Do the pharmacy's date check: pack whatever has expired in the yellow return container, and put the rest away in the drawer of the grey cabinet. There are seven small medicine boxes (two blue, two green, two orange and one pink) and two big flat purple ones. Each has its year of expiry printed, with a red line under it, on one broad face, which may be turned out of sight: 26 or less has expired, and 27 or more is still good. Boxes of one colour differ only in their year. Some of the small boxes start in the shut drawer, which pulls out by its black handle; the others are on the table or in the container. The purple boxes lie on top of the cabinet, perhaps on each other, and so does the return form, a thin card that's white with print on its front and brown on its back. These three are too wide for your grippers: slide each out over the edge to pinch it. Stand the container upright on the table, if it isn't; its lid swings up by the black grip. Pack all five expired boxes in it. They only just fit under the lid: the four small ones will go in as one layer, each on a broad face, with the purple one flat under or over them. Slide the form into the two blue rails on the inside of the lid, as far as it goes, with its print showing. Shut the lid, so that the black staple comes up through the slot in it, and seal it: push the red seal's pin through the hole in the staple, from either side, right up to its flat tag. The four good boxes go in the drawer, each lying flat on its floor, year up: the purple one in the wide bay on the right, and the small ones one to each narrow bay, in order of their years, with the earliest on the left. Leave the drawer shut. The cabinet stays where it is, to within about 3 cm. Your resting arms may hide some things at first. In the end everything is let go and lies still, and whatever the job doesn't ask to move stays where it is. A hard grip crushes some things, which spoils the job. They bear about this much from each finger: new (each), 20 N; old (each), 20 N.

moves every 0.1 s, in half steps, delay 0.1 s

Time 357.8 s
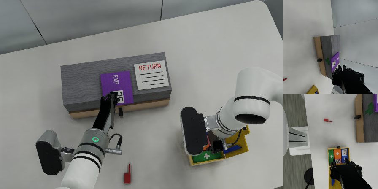C570 R542706290498600500484500599046e595614280 L482681312520552583501415553011e416630227

L490504464529522495500
L488504465529522495500
L492496474527520495505
L494512479516514499505
L487522483512510502500
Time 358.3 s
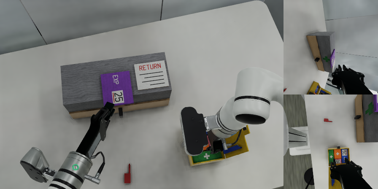C570 R542706290498600500484500599046e595614280 L480680305539527588501404529014e412636200

L495512485514512502500e479480527
L497512491524518504510e475474571
L494520499531522497510
L492522509528520501507
L504516513518514499500
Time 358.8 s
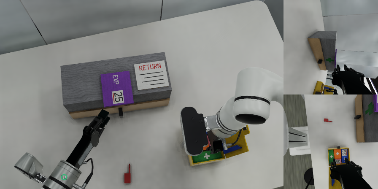C570 R542706290498600500484500599046e595614280 L476686303550512586501401513025e412635206

L505514515513510498500e536530516
L504516511508508499500e535530506
L501514508506504499500
L499510508506502499500
L503506509506504499500
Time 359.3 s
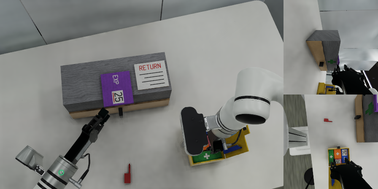C570 R542706290498600500484500599046e595614280 L476691305556504583501400504026e420641212

L503508507504504499500
L503506507504504499500
L503508507504504499500e535520508
L503504505e526516503
L506500501
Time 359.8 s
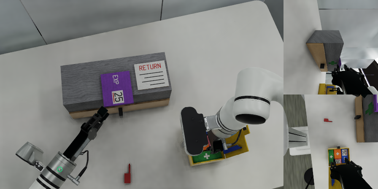C570 R542706290498600500484500599046e595614280 L475693307559500581500400501026e427645216

hold
hold
L498500502
hold
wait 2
R500488500500500500477
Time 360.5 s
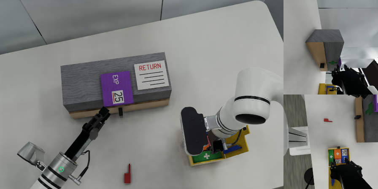C570 R542706290498600500484500599046e595614280 L476693307559500581500400500026e428646216

R500476500500500500477
R499470504500500500487
R501470504
R502470502
R502472502
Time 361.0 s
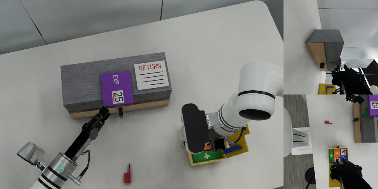C570 R542700290498600499484500599023e595611281 L476693307559500581500400500026e428646216

R502472502502500498477
R502472502502500498477
R502470502500500500489
R502470502
R502470502
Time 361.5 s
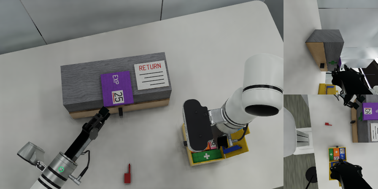C570 R542693290498600500484500599000e595607282 L476693307559500581500400500026e428646216

R502472502
R502484502
R502494502
hold
hold
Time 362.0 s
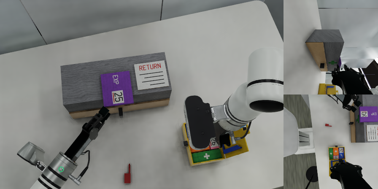C570 R542689290498600500484500599000e595604282 L476693307559500581500400500026e428646216

hold
R494498511502500500500e496500501
R471498536507500505500e485506505
R442496567516500511500e468514509
R417494591522502514500e454518510
R402490607524502514500e437522511
R397486614526502515500e427524510
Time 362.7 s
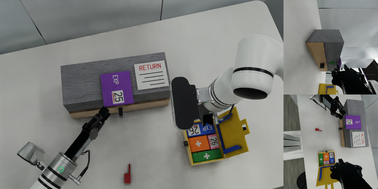C570 R530687307491599513487486598000e588606284 L476693307559500581500400500026e428646216

R399486612529502511500e422524505
R411490604527502507500e417524500
R419496589524502502500e416522495
R435506572521500498500e419520490
R448510552517498495500e425518485
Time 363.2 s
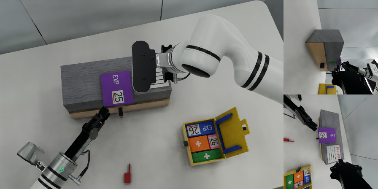C570 R510685337487592537492462592000e569612284 L476693307559500581500400500026e428646216

R463516536514498492500e434516482
R474518524510496490500e444512482
R480516511506496491500e456510484
R485510504503498494500e475506490
R492506499e490504496
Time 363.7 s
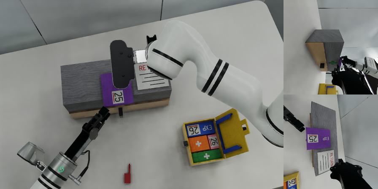C570 R504688345493589546488454588000e555615281 L476693307559500581500400500026e428646216

R494502499
hold
R496502497
hold
hold
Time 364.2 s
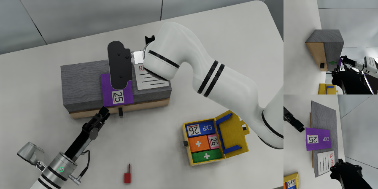C570 R503688345494588546488453588000e553615280 L476693307559500581500400500026e428646216

hold
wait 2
R500510500
R500520500
R502526498
R500526498
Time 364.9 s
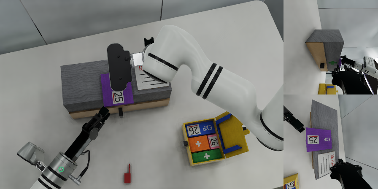C570 R503691345493588546487453587000e553616279 L476693307559500581500400500026e428646216

R502516488
R504506478
R508504477
R512502480
R512500480
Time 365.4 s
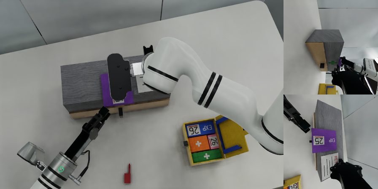C570 R502693341493588546487453588000e555619279 L476693307559500581500400500026e428646216

R512500480
R512502480
R512502480e521502506
R510500490e517496507
R508486503
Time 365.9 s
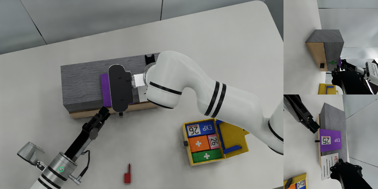C570 R503694335493589546487454588000e558621279 L476693307559500581500400500026e428646216

R507476509
R501478506
R504478503
R502472498
R502468500
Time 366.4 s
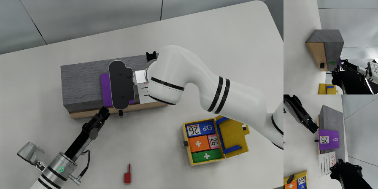C570 R504688335493589546487454588000e559618280 L476693307559500581500400500026e428646216

R504468501
R504474503
R504486503
R502494502
hold
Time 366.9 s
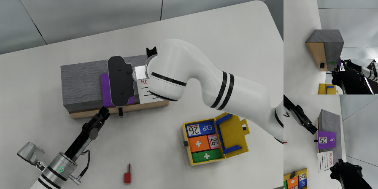C570 R504684335493589546487454588000e559616281 L476693307559500581500400500026e428646216

R504498503
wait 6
R504500489504498503514
R506502477508498503508
R515508474508498501505
R513506474508498501500
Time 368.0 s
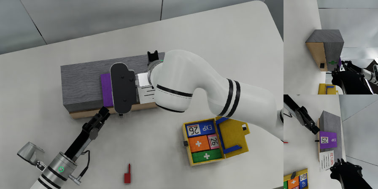C570 R504683332491587549487450586008e562618281 L476693307559500581500400500026e428646216

R512506476508500501500
R512506476508498501500
R511506473508498501500
R507506481
R505506481508498503500
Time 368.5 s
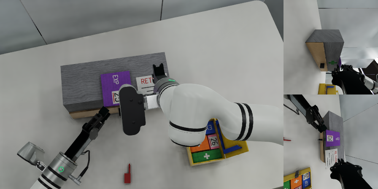C570 R507684326489583555487444581006e568624279 L476693307559500581500400500026e428646216

R506504475513496504500
R513508472514496502500
R511506473513496504500
R508506477511498504500
R510506477513496504505
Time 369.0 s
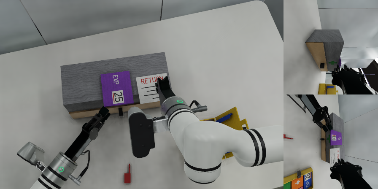C570 R509685320484575564486434574006e573629276 L476693307559500581500400500026e428646216

R508506475519494507505
R513508474521496508500
R507504483513496504500
R505502483515496505500
R507502481527494509500
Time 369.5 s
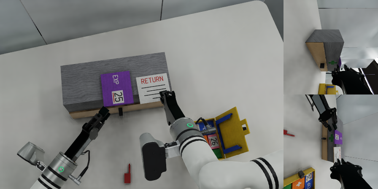C570 R512685315477561576487421560010e580636270 L476693307559500581500400500026e428646216

R508506479521494508500
R507504481521494508500
R510502479527492509500e533536449
R508506477519494505500e534538443
R508506479519496507505
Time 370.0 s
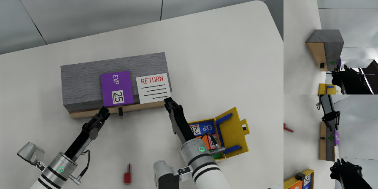C570 R515686310470543585489410541011e586641262 L476693307559500581500400500026e428646216

R506506479525494508505
R506508479521492506500e545536406
R502518476517492507511
R500500500500500500510
R500500500500500500506
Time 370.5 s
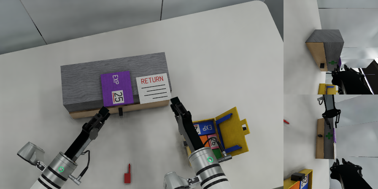C570 R519686311467526591493403525022e593647250 L476693307559500581500400500026e428646216

R490492490
R493492495
R494494499
R496498499e502504490
R496500497e502504490
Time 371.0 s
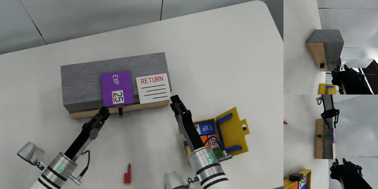C570 R518684311467525591494403524025e592647251 L476693307559500581500400500026e428646216

R497502495
R494500497
hold
hold
hold
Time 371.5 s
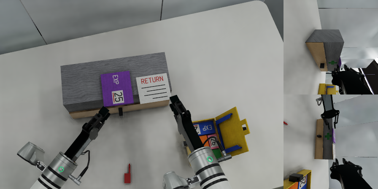C570 R518684311467525591494403524025e593647250 L476693307559500581500400500026e428646216

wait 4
R500508498506498501500
R498512498511496504500
R500500500500500500500
R500500500500500500500
R494486497
R498490500
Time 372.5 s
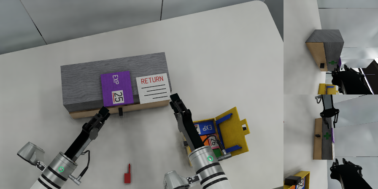C570 R517684312465520592496402520025e593647249 L476693307559500581500400500026e428646216

R504496503
hold
hold
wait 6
R500500500500494500500
R500500502500490500500
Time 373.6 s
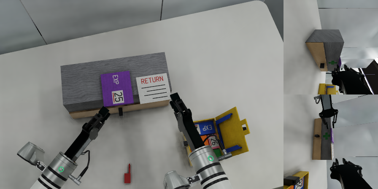C570 R518683312465520591496402520025e594647249 L476693307559500581500400500026e428646216

R501500506500488498500e536488492
R499498506500486500500e541488485
R504510501504490501500
R504514501508494501500
R500518498508496501500
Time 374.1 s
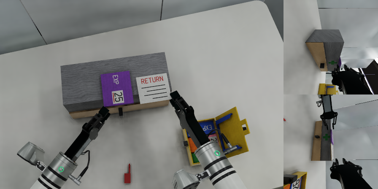C570 R518684313456517588495402517025e600645248 L476693307559500581500400500026e428646216

R494514497508498501500e499518457
R495514495506500501500e499522449
R497516491502500502500
R496512497504500503500
R498510500506500503500e491514470
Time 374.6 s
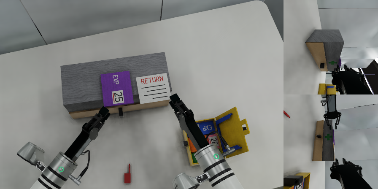C570 R518687313455512588496401511025e599648242 L476693307559500581500400500026e428646216

R496508497506500503500e492514462
R497514493504500501500
R497512495504500501500
R498506498504500503500
R496504497e493508470
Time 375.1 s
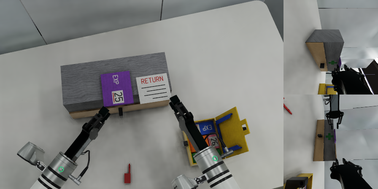C570 R518690313455507589498400506025e596650237 L476693307559500581500400500026e428646216

R496504499504498501500e492510466
R499514494502500500500
R496512497504500501500
R496506499506500503500
R494504499
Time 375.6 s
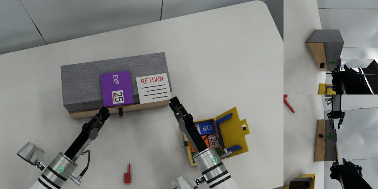C570 R518692313454503589499400503025e593652233 L476693307559500581500400500026e428646216

R494504497504500503500e481508482
R494504497e483508479
R497508495
R496502497
hold
